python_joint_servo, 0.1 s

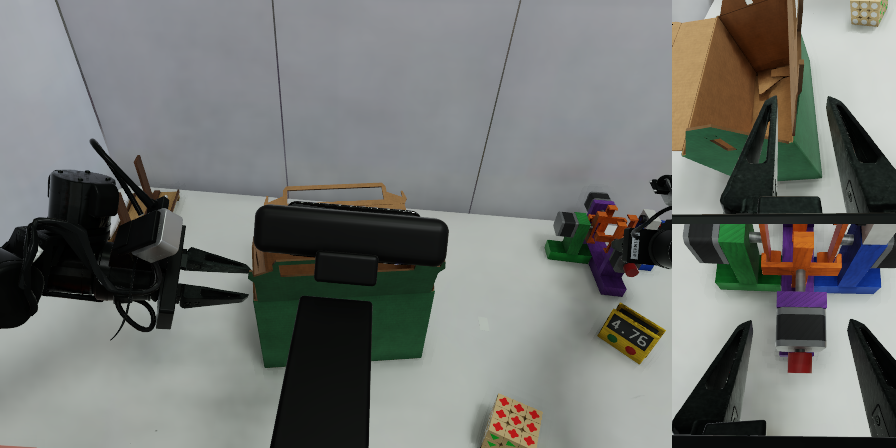R joints -20 105 -68 2 16 -12, 434 -446 115, 78 -1 -63, -2 -100 0, 57. L joints -21 66 -42 2 -49 42, 192 132 209, 29 -90 -33, -93 -19 -30, 29. Camera -154 -37 593, 77 10 -63, 13 -99 0
right.servo_j([-0.346, 1.839, -1.187, 0.030, 0.282, -0.210])
right.gripper.move(0.057)
left.servo_j([-0.361, 1.144, -0.733, 0.035, -0.852, 0.727])
left.gripper.move(0.029)

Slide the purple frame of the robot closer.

right.servo_j([-0.349, 1.850, -1.183, 0.018, 0.270, -0.207])
left.gripper.move(0.030)
